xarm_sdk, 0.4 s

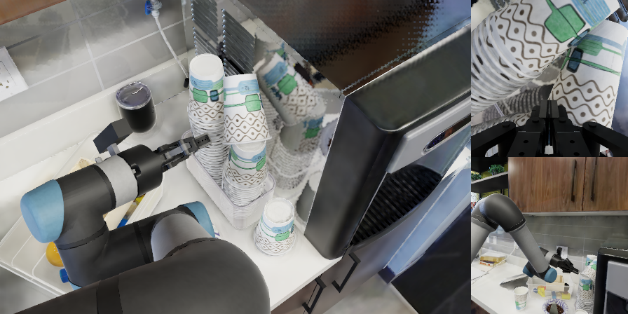R 560 -215 260, 13 -95 -30, -50 -32 80, 1. Camera 145 -5 895, 46 -32 -83, -57 -82 0
arm.set_servo_cartesian([560.4, -214.6, 260.2, 110.3, -31.1, -3.0])
arm.set_gripper_position(13)

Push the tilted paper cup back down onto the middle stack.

arm.set_servo_cartesian([566.4, -226.6, 244.9, 106.2, -16.4, -0.7])
arm.set_gripper_position(0)
